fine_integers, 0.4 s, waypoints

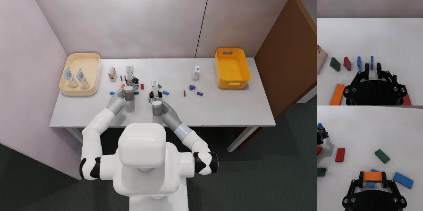R 584 -39 27, 84 3 -54, 4 -100 1, 41. L 706 122 39, 87 -1 -50, -2 -100 -1, 18. Camera -193 -46 1184, 50 -1 -87, -3 -100 -1
58366,-3934,2666,-27472,-646,-14917,4077,70608,12158,3870,27198,-299,15680,1802

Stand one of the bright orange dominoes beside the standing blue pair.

58234,-4275,4827,-26022,-3756,-16394,0,65876,11040,6453,27001,-797,15138,2572
